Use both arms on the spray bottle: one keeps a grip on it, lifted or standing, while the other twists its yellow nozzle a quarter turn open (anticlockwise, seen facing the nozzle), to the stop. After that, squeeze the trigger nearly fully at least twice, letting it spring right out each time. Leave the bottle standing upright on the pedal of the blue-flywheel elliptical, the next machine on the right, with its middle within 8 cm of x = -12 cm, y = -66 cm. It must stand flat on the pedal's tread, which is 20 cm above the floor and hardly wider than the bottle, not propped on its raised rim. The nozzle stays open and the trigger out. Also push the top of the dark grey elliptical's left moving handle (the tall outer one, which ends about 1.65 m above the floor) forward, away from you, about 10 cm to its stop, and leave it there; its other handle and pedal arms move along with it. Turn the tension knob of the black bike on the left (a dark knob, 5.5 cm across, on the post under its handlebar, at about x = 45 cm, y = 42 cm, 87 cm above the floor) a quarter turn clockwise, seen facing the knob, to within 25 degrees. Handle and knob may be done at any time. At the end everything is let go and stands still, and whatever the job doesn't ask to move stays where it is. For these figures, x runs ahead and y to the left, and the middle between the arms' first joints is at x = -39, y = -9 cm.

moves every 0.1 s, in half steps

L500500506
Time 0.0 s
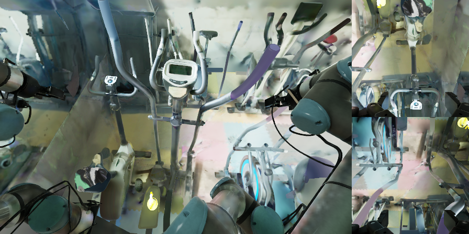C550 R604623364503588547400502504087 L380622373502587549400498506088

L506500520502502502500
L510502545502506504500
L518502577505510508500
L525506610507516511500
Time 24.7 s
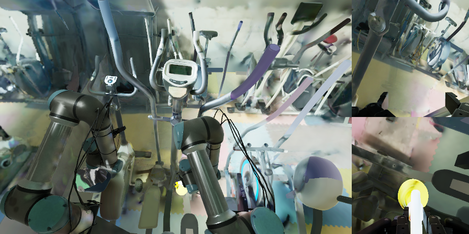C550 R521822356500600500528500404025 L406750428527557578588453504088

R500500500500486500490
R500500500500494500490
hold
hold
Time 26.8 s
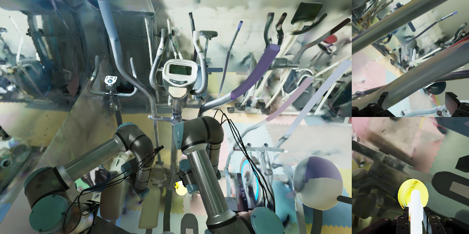C550 R521822356500600500532500405025 L481787407570528566549414485088

L639626284481536445500
L605602317484530455500
L591610288478534450500
L564608276474536450500
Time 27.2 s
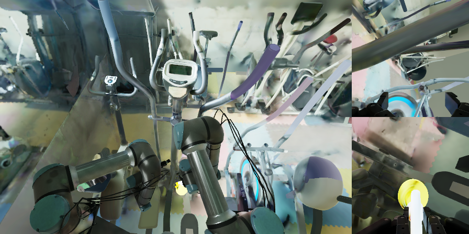C550 R521822356500600500532500405025 L496800384582517554528405486088

L541584320479530462500
L521582316477532462500
L504574327477532464500
L493566342477530468500
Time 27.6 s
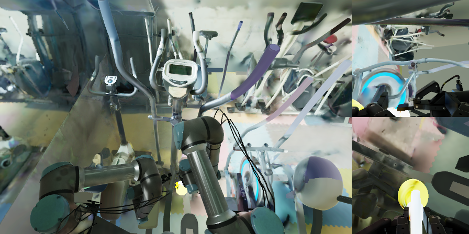C550 R521822356500600500532500405025 L500810362591507541510401493088

L488552375480524474500
L487534415487516483500
L490520451491510491500
L494512474496504494500
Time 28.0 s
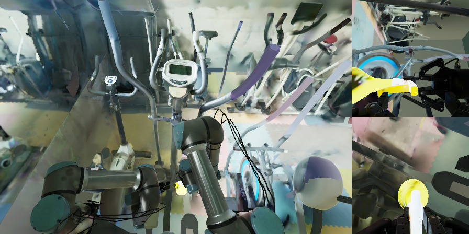C550 R521822356500600500532500405025 L498815350594501534502400499088

L497506488
L498504494
hold
hold
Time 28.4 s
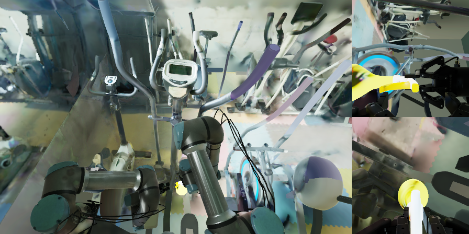C550 R521822356500600500532500405025 L498816348594500533501400500088

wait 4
L525500508
L568500523500500504500
L593500529
L582496525
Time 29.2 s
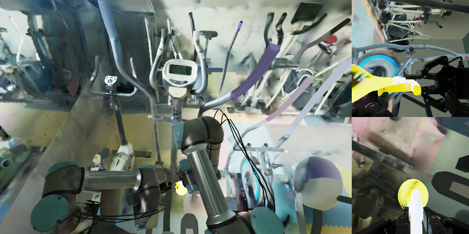C550 R521822356500600500532500405025 L502816350594501533501400500088

L560496519
L535496511
L519496507
L510498503
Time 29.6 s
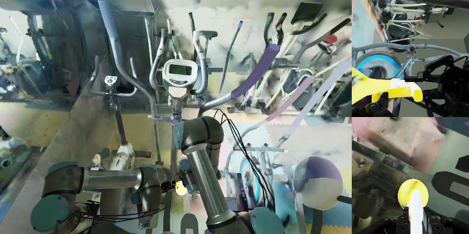C550 R521822356500600500532500405025 L509816352594502533502400500088

L506498502
L504498502
hold
hold
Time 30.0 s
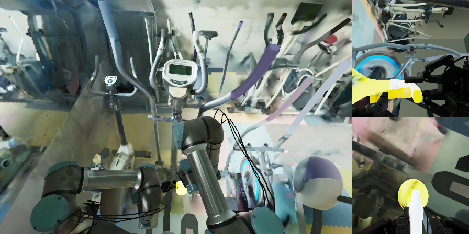C550 R521822356500600500532500405025 L510816352594502533502400500088

hold
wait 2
L498500500500500500460
L498500500500500500460
L500500500500500500460
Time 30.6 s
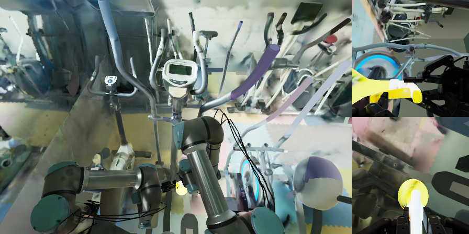C550 R521822356500600500532500405025 L510816352594502533502400500080

hold
L500500498500500500460
L500502498500500500460
L500502498500500500460
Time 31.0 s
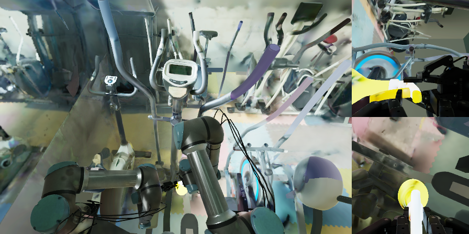C550 R521822356500600500532500405025 L509815352594502533502400500041

L500502500500500500460
L500502500500500500467
L500502500500498502482
L500502500484498497486
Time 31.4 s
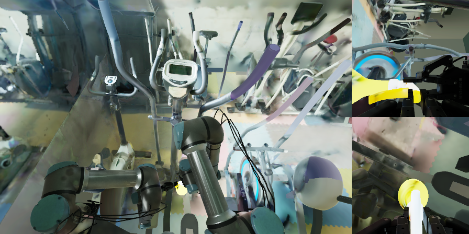C550 R521822356500600500532500405025 L510815352594501533502400500014

L500502500469498490486
L500502500440498481486
L500502500415498471490
L500502500397498464490
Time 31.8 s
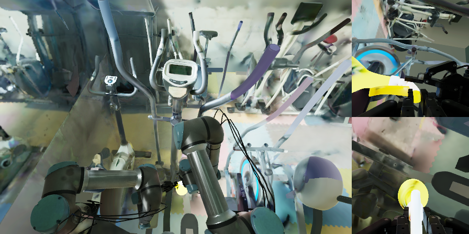C550 R521822356500600500532500405025 L509815352594502533494402521014

L500502500384498459490
L500502500380498458490
L500502500376498458490
L500502500376498456490
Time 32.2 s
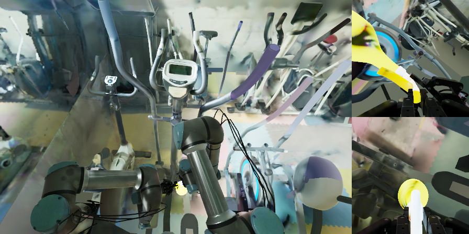C550 R521822356500600500532500405025 L509816352594502533481422559014

L500502500374498456490
L500502500374498456490
L500502500374498456490
L500502500390498461490
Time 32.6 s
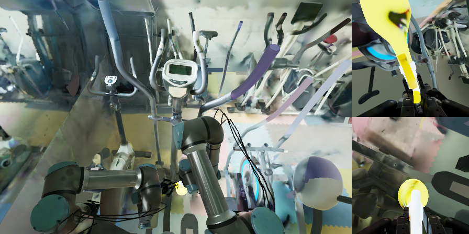C550 R520822356500600500532500405025 L509816352594502533468473591014

L500502500405498468490
L500502500434498477490
L500502500459500485490
L500502500477500492490
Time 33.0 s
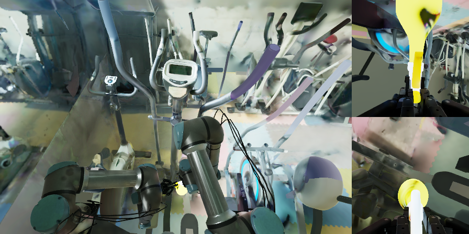C550 R521822356500600500532500405025 L510816352594502533467506594014

L500502500488500497490
hold
hold
hold
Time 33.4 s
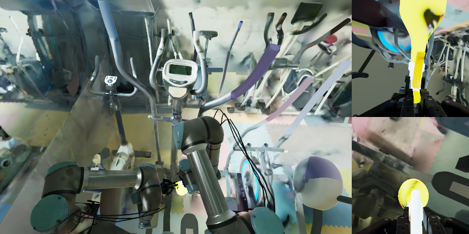C550 R521822356500600500532500405025 L510816352594502533467510594014

hold
hold
L500502500502500502540
L500502500502500502540
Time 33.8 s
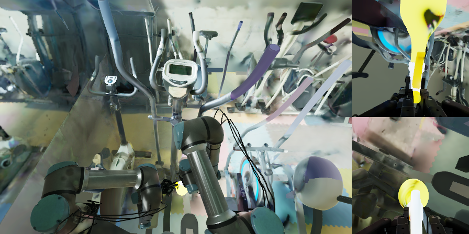C550 R521822356500600500532500405025 L509816352594502533467510594014

L500502500502500502540
L500502500502500502540
L500500500502500500540
L500500500502500500540
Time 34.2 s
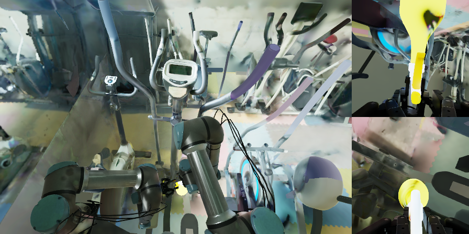C550 R520822356500600500532500405025 L510816352594502533467510594054

L500500500502500500534
L500500500502500500534
L498500500500500500522
L498500500500500500507
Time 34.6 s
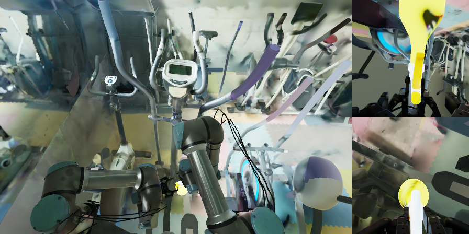C550 R520822356500600500532500405025 L510816352594502533467509594088

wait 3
R500478500
R500456500
R500434500
R500420500
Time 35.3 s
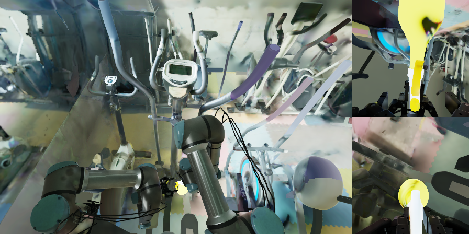C550 R520818356500600500532500405025 L509816352594502533467509594088

R500436500500522500490
R500454500500544500490
R500474500500588500490
R500486500500624500490
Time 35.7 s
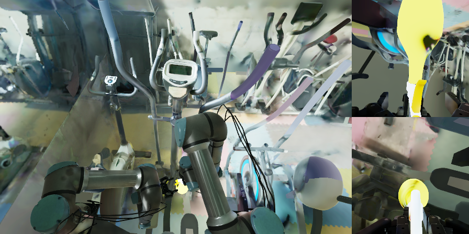C550 R520812356500600500521500402025 L509816352594502533467509594088

R500494500500652500490
R500496500500670500490
R500498500500680500490
R500498500500684500490
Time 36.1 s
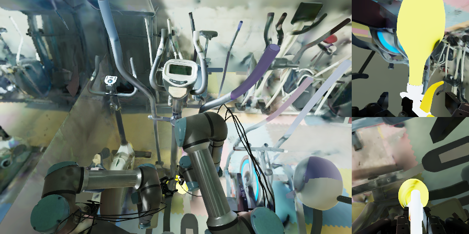C550 R520811356500600500460500408025 L509816352594502533467509594088

R500498500500666500490
R500498500500648500490
R500500500500608500490
R500500500500570500490
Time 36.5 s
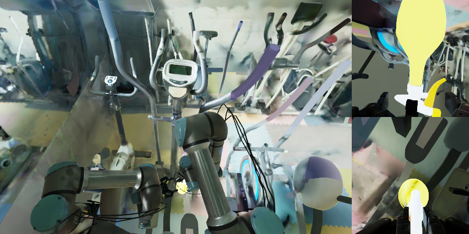C550 R520811356500600500410500456025 L509816352594502533467509594088

R500500500500538500490
R500500500500518500490
R500500500500508500490
hold
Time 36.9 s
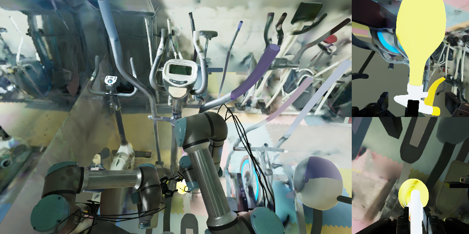C550 R520811355500600500406500467025 L509816352594502533467509594088

hold
hold
hold
L530500518506500502500
L580500552514500505500
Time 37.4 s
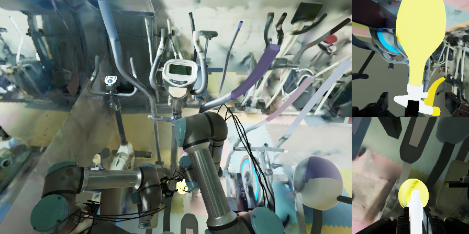C550 R520811355500600500405500468025 L510816352594502533467508594088

L606496572521500506500
L596494564519500507500
L568494547512500505500
L538496527508500503500
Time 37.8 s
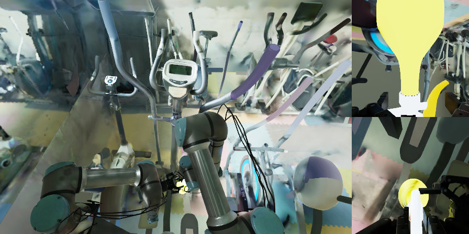C550 R520811356500600500406500467025 L521816360594502533467501594088

L519498514
L509498507
L504498504
hold
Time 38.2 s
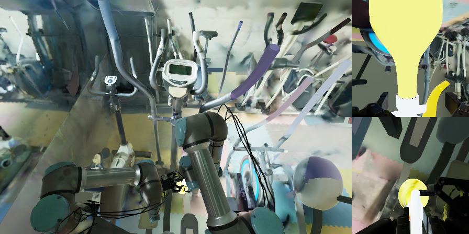C550 R520811356500600500406500467025 L523816361594502533467499594088

hold
hold
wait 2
L500500496498500498460
L500500494498500498460
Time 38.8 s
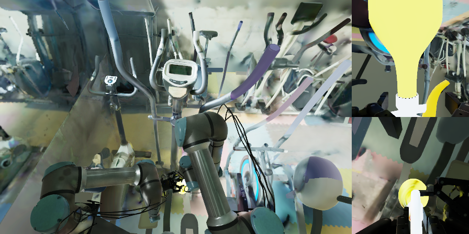C550 R520811356500600500406500467025 L523816361594502533467499594088

L502502494498500500460
L502502494
L502504494500502500473
L500504496500500500488
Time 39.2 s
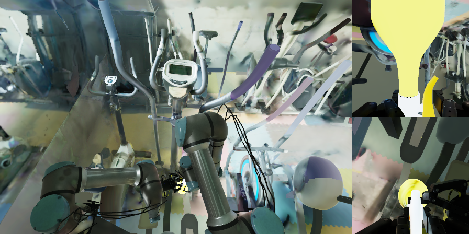C550 R521811355500600499406500467025 L523815360594502533467500594057

L500502498500500500488
L500502498500500500488
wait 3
L498504500500500502531
L498504502500502502531
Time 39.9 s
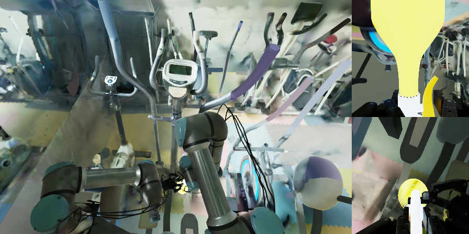C550 R521811355500600499406500467025 L523815360594502534466500594057

L498504502500502502531
L498504502500502502531
L498502502500500500519
hold
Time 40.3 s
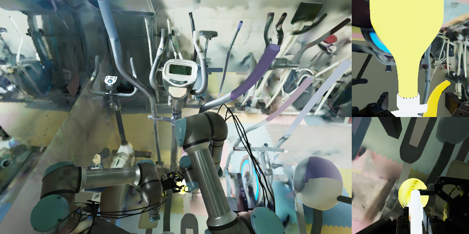C550 R520811355500600499406500467025 L523816361594502533467500594088

hold
hold
hold
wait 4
L502500498500500500460
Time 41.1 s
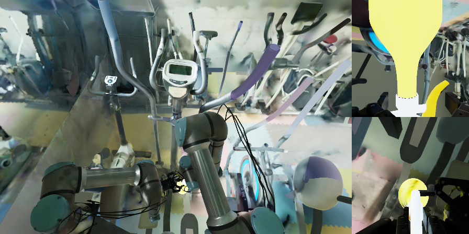C550 R521811356500600500406500467025 L523816361594502533467500594088

L502500496500500500460
L503500494500500500460
L502500496
L502500496500502502473
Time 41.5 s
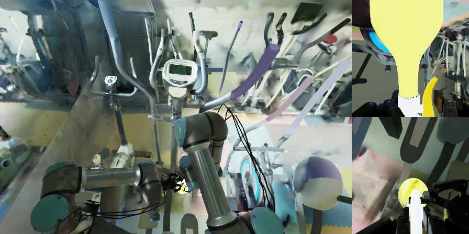C550 R521811356500600500406500467025 L523816360594502534466500594058

L502500498500500502488
L502500498500500502488
L502500500500500500488
hold
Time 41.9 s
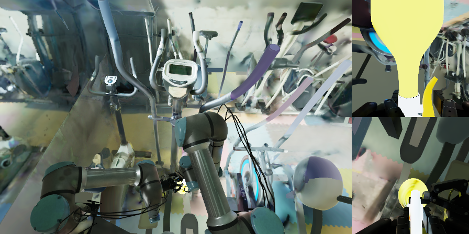C550 R520811355500600499406500467025 L523816360594502534466500594057

hold
hold
hold
hold
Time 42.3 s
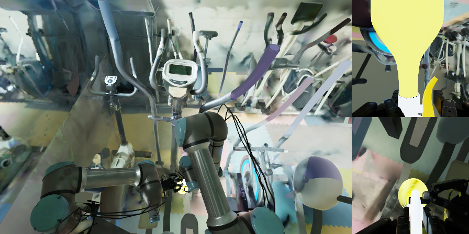C550 R521811355500600499406500467025 L523816360594502534466500594057

L500500502500502500531
L500500504500502502531
L500500504500502502531
L500500504500500502531
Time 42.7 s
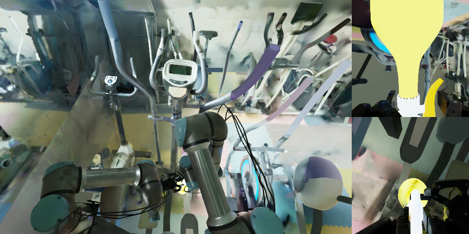C550 R520811355500600499406500467025 L523816360594502533467500594069

L490498501500500500519
L480498496
L461480489
L446466482
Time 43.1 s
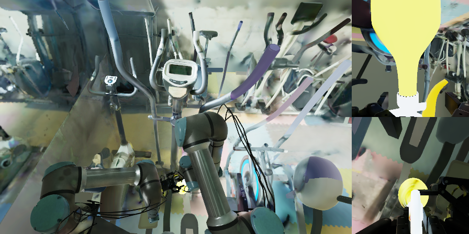C550 R520811356500600500406500467025 L520816360594502533467500594088

L420436474
L399410468
L384386475500496500500
L376368486502494500500
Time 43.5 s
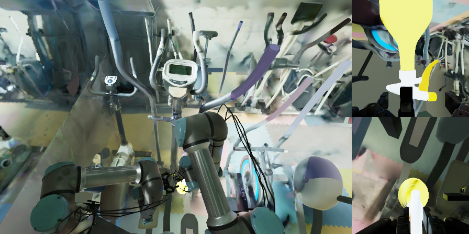C550 R520811356500600500406500467025 L509807357594502534466500594088

L405394494
L411384513502490500500
L416376529500488500500
L415362543500484500500
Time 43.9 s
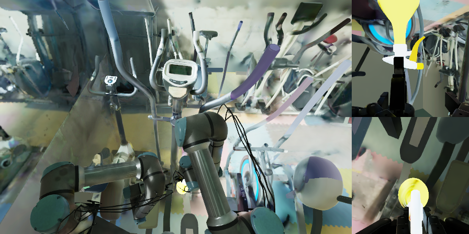C550 R520811356500600500406500467025 L498793357593502537463499593088

L412350555500482500500
L432382546500486500500
L432378550500486498500
L428374552500484498500
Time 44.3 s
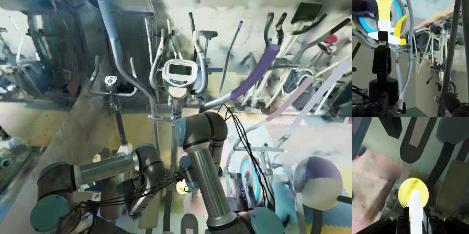C550 R520811356500600500406500467025 L488777363590502543457499590088

L423360559500482498500
L415350563500480500500
L434382550502486500500
L432378550502484500500
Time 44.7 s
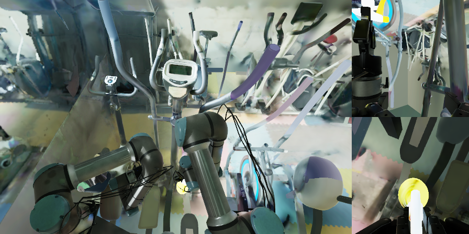C550 R520811356500600500406500467025 L479761370587502550450500587088

L428374552502484500500
L420360557500482500500
L415350563500482500500
L432382550500486500500
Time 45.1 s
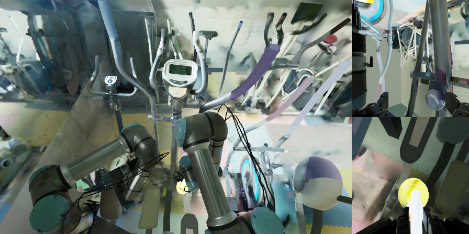C550 R520811356500600500406500467025 L472747376584502555445499584088

L430378550500484500500
L428376552500484500500
L420362557500482500500
L415350563502480498500
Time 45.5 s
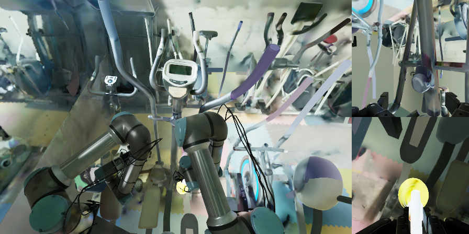C550 R520811355500600500406500467025 L463732382580502560440499580088

L434382550502486498500
L432378550502484500500
L432374552500484500500
L427360558500484500500
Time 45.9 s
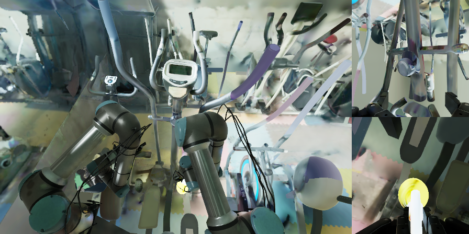C550 R520811355500600500406500467025 L455717389576501566434499576088

L421348565500482500500
L438380551500486500500
L438376553500486500500
L438372555500486500500
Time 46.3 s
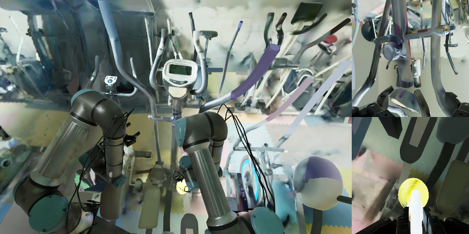C550 R520811355500600500406500467025 L446699397570501571429499570088

L435358562500484500500
L431346568500484500500
L444378553500486500500
L446374555500486500500
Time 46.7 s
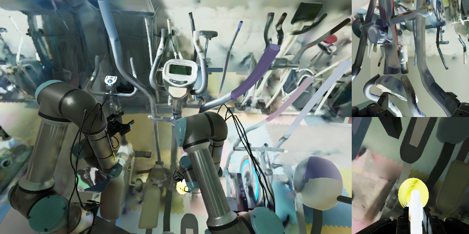C550 R520811355500600500406500467025 L438682405566501575425499566088

L447370559500486500500
L443356567502486500500
L442342573502484500500
L455374558502488500500
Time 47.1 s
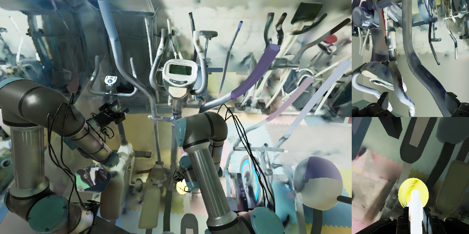C550 R520811356500600500406500467025 L432666412561501579421499561088

L457370560502488500500
L457366562500488500500
L456352570500488500500
L454338576500486498500
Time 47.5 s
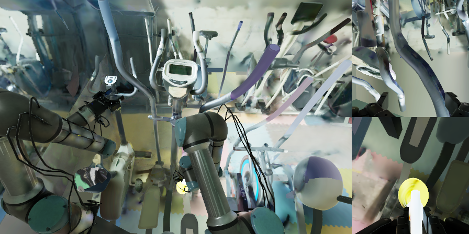C550 R520811356500600500406500467025 L427651420557501582418499557088

L465372559500490498500
L465366561500490498500
L467362565502490500500
L466350573502488500500
